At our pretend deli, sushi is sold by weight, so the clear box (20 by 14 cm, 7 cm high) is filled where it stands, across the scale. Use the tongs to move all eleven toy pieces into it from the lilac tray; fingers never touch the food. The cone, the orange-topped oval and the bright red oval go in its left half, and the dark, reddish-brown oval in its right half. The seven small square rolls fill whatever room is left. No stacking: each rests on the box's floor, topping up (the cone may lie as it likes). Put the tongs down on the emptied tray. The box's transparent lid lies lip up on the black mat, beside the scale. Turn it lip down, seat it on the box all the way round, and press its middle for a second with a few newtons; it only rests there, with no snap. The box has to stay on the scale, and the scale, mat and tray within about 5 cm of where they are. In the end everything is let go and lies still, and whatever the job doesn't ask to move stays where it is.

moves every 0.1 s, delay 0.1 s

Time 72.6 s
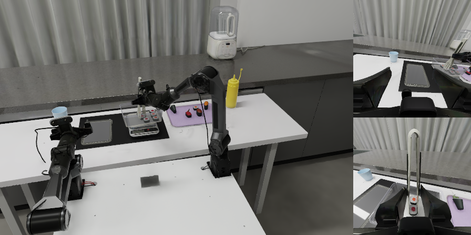C531 R457652558450529582585499553031 L396652494484510598597486518099

R501502500499501500505
hold
hold
hold
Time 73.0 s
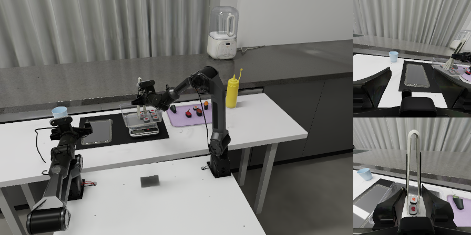C531 R457653558450529582585499552037 L396652494484510598597486518099

hold
hold
R502493500501500502500
R503486499502500503500
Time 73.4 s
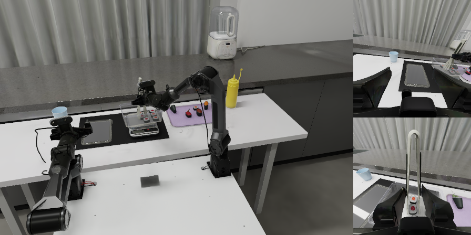C531 R457653558451530582586499552037 L396652494484510598597486518099

R508471497504500506500
R512458494506500508500
R525453498507502509500
R536454502508503509500
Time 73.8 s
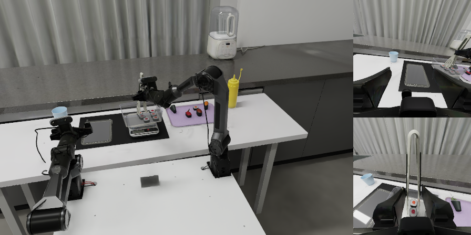C531 R459644558449524583586503552037 L396652494484510598597486518099

R554465512509506506500
R566475519510507504500
R572488524509507501500
R572496526509507499500
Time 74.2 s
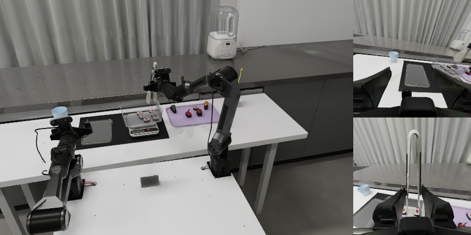C531 R477632562454512588589504546037 L396652494484510598597486518099

R569504528506507497500
R567508529504507496500
R564512531501507497500
R563515532499507497500
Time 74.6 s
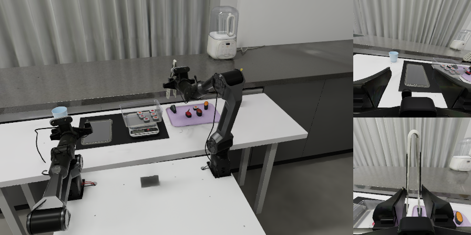C531 R500633572462507592593498538037 L396652494484510598597486518099

R561521535496508498500
R560527538493509498500
R555532538492510500500
R551535537492510501500
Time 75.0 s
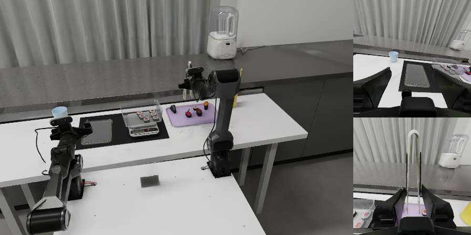C531 R520640583471514595595494530037 L396652494484510598597486518099

R538532529493509503500
R527526522495507504500
R514511512498505504500
R509501507501503504500
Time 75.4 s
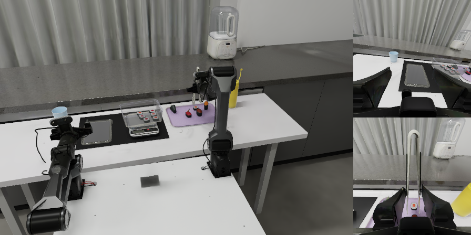C531 R531652591478524595597495524037 L396652494484510598597486518099

R506495504502503504500
R506494504502503504500
R505495503502503504500
R505495503502503504500
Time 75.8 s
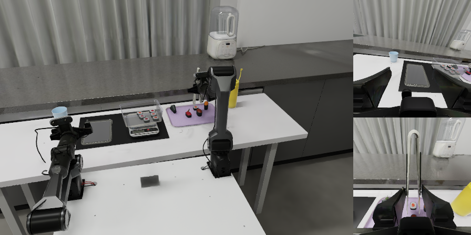C531 R532652592478524595597495524037 L396652494484510598597486518099

R505496502502502504500
R504496502501502503500
R503497501
hold
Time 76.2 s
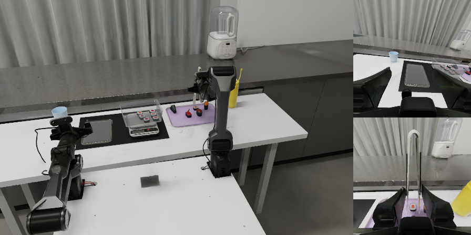C531 R533651592479523595598497522037 L396652494484510598597486518099

hold
hold
hold
R498503506
R497505512
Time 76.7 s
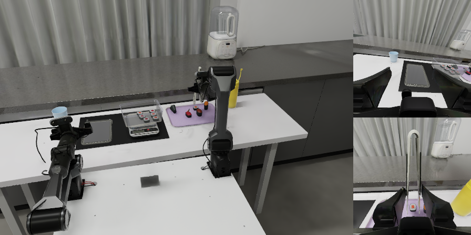C531 R533651593480522595598498521037 L396652494484510598597486518099

R494510520499499500500
R491514525499497499500
R491520522497497499500
R491525516496497499500
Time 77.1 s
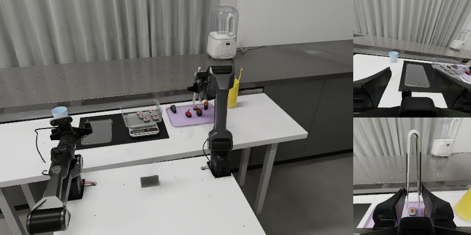C531 R533655599480524595598499520037 L396652494484510598597486518099

R492520508497498499500
R492514504498498499500
R493504501500497499500
R494498501
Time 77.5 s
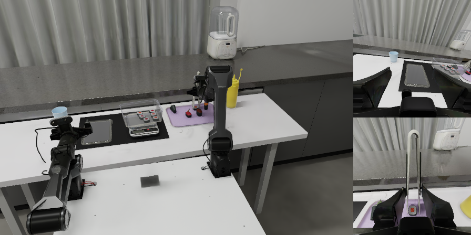C531 R532663602480529594598500521037 L396652494484510598597486518099

R495495500
R496495499
R496496499
R496496499
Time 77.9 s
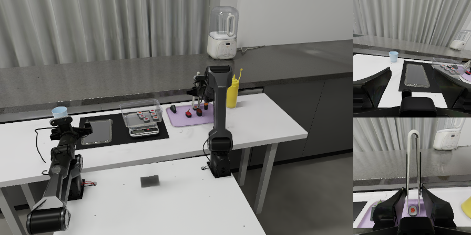C531 R532663602480529594598501521037 L396652494484510598597486518099

R497496499501499499490
R497497499501499499490
R498497499501500499494
R498498499500500499495
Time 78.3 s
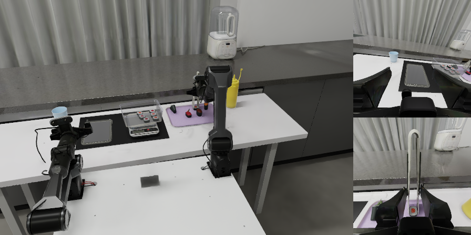C531 R531663602479528594597500522031 L396652494484510598597486518099

R499498499500500499495
R500499500500500500495
R501495498501500500505
R501489497502500500500
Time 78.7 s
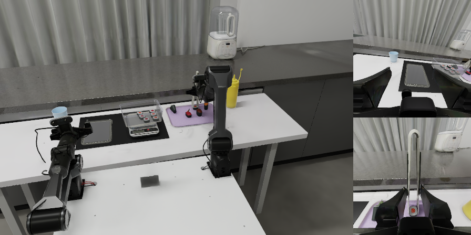C531 R530662602478527594597499523031 L396652494484510598597486518099

R496475490505499500500
R492465483507498500500
R481461474508497501500
R471461467509496502500
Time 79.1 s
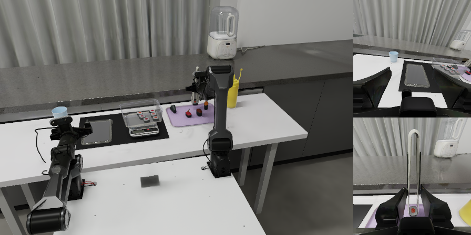C531 R529652599477521595597498524031 L396652494484510598597486518099

R463468462508496503500
R460474460507497504500
R456480459506498505500
R454484459505499506500
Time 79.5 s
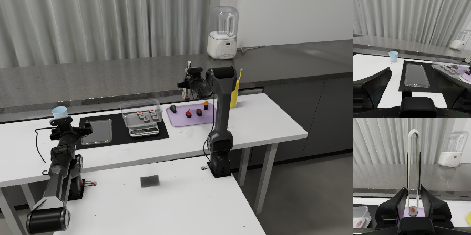C531 R516640587471511595596498529031 L396652494484510598597486518099

R451488459503499506500
R449490460502499505500
R447492461499499504500
R444495462497499503500
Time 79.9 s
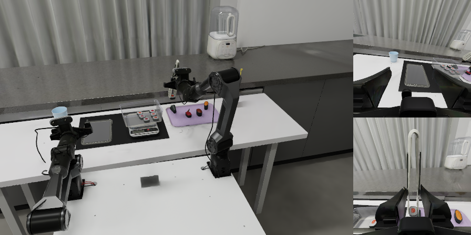C531 R500633574468504595595503532031 L396652494484510598597486518099

R441496464494500502500
R437496466493500501500
R434501468491499499500
R429506468490497497500
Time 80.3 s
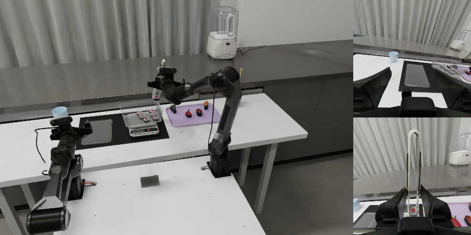C531 R480628560469506595594513530031 L396652494484510598597486518099

R428513469491494495500
R427517469493491494500
R436526474496489491500
R444532479498488489500
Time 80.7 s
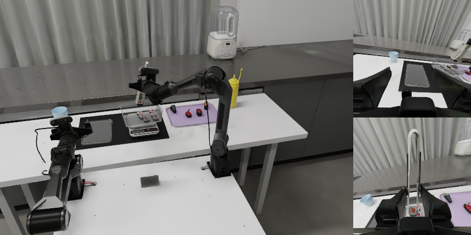C531 R461630550469517594594518528031 L396652494484510598597486518099

R456536486500489488500
R464537491501490488500
R471530494502491489500
R475522495502491491500
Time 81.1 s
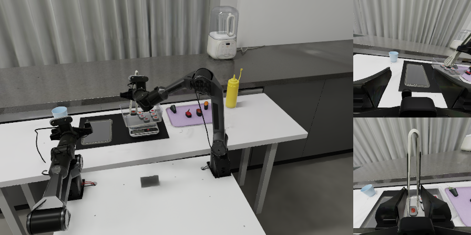C531 R452639547468524592595512530031 L396652494484510598597486518099

R479512495503492494500
R482506495503492496500
R483504495503492497500
R484503496503492497500
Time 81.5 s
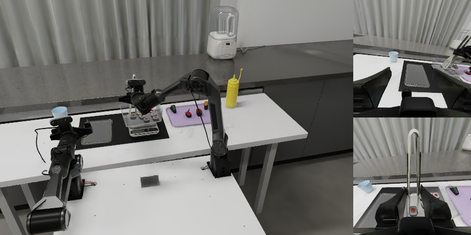C531 R450644547469526591595508530031 L396652494484510598597486518099

R484503496503492496500
R484503496503492496500
R485502496503492497500
R488500496503494498500
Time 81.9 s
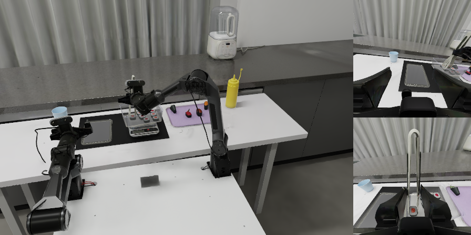C531 R449645547467526591594506533031 L396652494484510598597486518099

R493499497502496499500
R497499499
hold
hold
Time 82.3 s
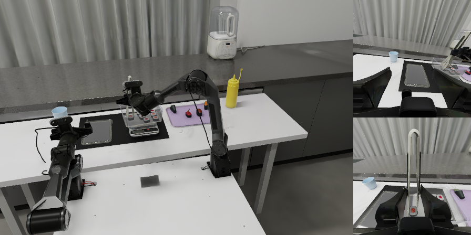C531 R446645546463525589593504537031 L396652494484510598597486518099

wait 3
R499504499500500499500
R496509497499499498500
R494517498499499496500
R493523499499500495500
R494518499499500496500
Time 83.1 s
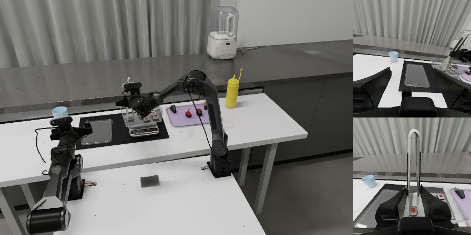C531 R445647545463526589593502538031 L396652494484510598597486518099

R496508499
R498500499500500500514
R499499500500500501505
hold
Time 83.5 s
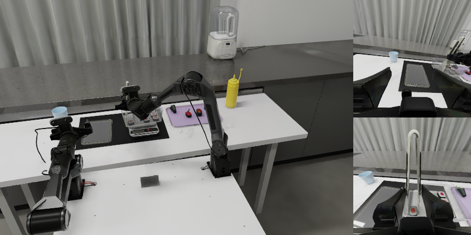C531 R444652545463528589592499538038 L396652494484510598597486518099

hold
hold
hold
hold
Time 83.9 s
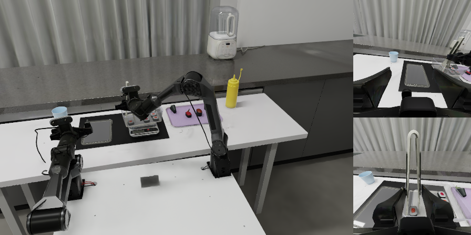C531 R444652545463528589592499538037 L396652494484510598597486518099

R502494499
R503488499501500502500
R508474498501500506500
R512462498502500509500
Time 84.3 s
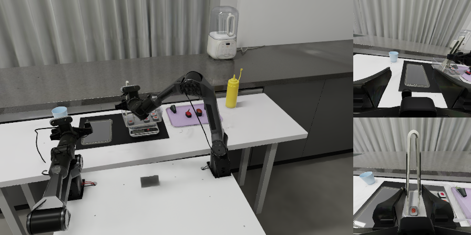C531 R444652545463528589592500538037 L396652494484510598597486518099

R523455500503500510500
R532456501504501509500
R544466504507499507500
R554475508510498504500
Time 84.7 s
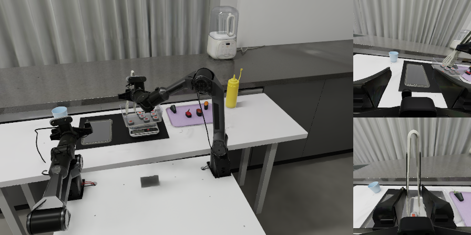C531 R450636544460519590592510539037 L396652494484510598597486518099

R562487512512497502500
R564495512513495500500
R566503514512495498500
R566508515511496497500
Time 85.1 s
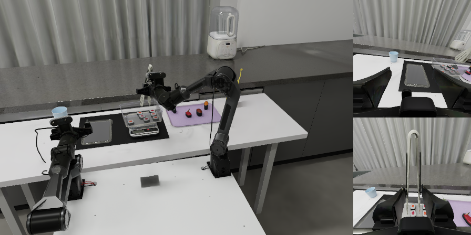C531 R468630547457508590590509543037 L396652494484510598597486518099

R565512518508499497500
R564515520506502497500
R564518524502505496500
R564520527499508496500
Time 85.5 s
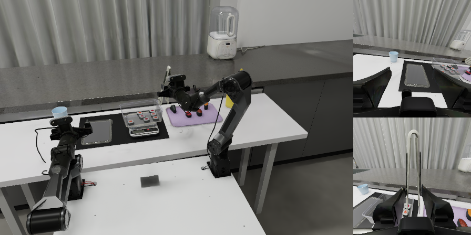C531 R492634553453501588588499547037 L396652494484510598597486518099

R563523531496510497500
R562526533494513498500
R555533534491514499500
R549540534488515500500
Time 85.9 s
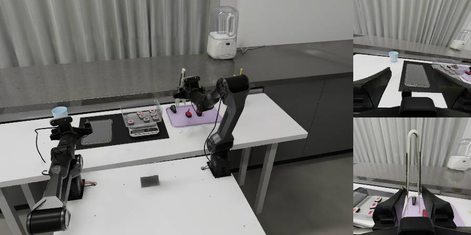C531 R511641562460508591591494540037 L396652494484510598597486518099

R537535528489513502500
R528526523493511503500
R519511516497508504500
R514502512500507505500
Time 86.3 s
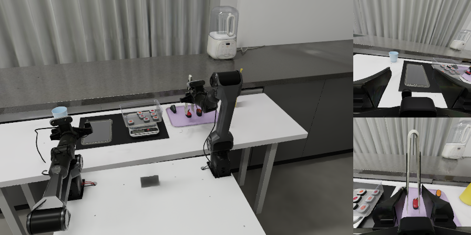C531 R520653568468522592594494534037 L396652494484510598597486518099

R511496510502507505500
R511496509502507506500
R511496508502506505500
R511496508502506505500
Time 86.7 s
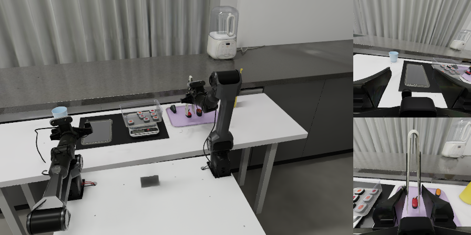C531 R520654568468523592594495534037 L396652494484510598597486518099

R510495507502506505500
R509495505502505504500
R507496503502504503500
R503498502
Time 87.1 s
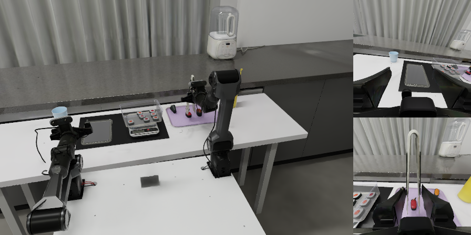C531 R522653570472520594596498529037 L396652494484510598597486518099

hold
hold
hold
hold
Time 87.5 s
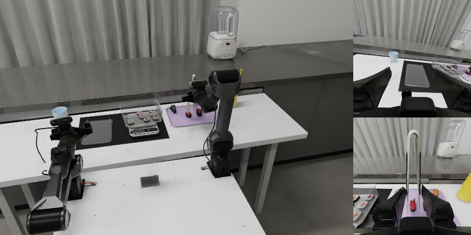C531 R523653571473519594596499527037 L396652494484510598597486518099

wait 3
R497502504
R496503509499499500500
R493506517498499500500
R491507523498498500500
R492514521496498499500
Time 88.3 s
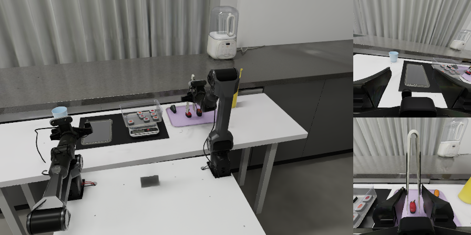C531 R522655574473520594596499528037 L396652494484510598597486518099

R493520517495499499500
R495519510495499499500
R496515505496499499500
R497506502
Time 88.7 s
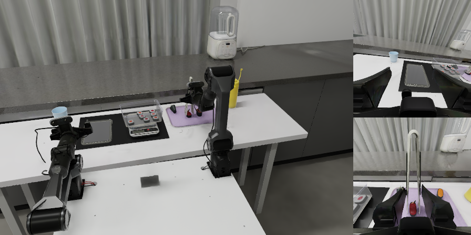C531 R520661579473525593596499529037 L396652494484510598597486518099

R498501501
R499497500
R499496500
R499496500
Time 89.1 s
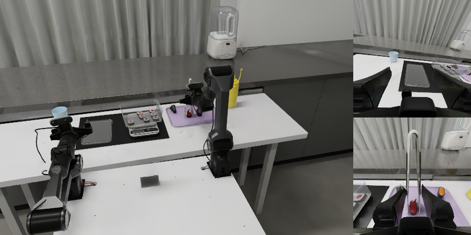C531 R520663580472527592596499529037 L396652494484510598597486518099

R499496500
R499497500500500500488
R499497500500500500488
R500498499500500500493
R500498499500500500495
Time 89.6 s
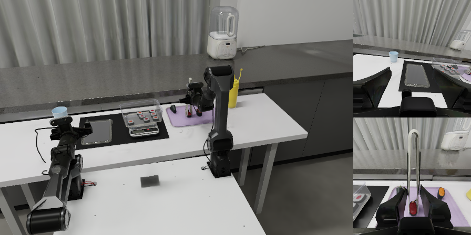C531 R520663580472527592596499529030 L396652494484510598597486518099

R500499499500500500495
R500500499500500500495
R500494498501500500505
R500488496503500501500
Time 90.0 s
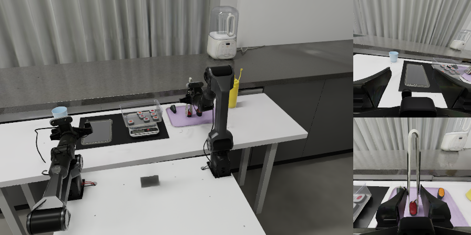C531 R520662580472527592596499529030 L396652494484510598597486518099

R497472489507499502500
R494460482510498503500
R484454474512496504500
R476453469513495504500
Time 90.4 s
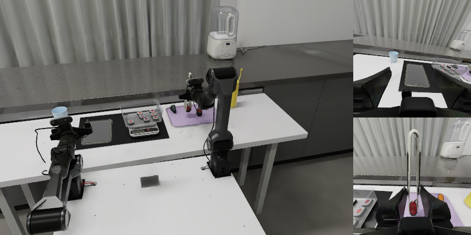C531 R518651577470517594595498531030 L396652494484510598597486518099

R467460467511496505500
R462466466509497506500
R457473468505498507500
R455477470503499507500
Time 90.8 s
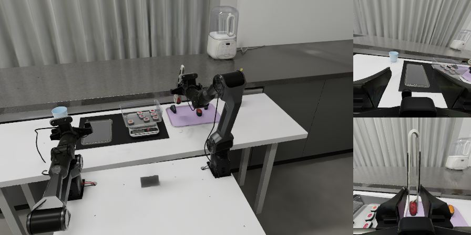C531 R507638567463504593593499537030 L396652494484510598597486518099

R450481474499501507500
R445481476496502506500
R440487479492503504500
R435496481488503502500
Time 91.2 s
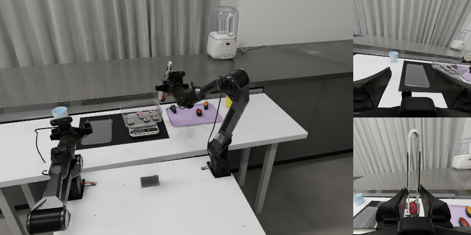C531 R487628556462500592592511538030 L396652494484510598597486518099

R433509483488501498500
R432518483489498494500
R441529486493495490500
R449536489496493488500
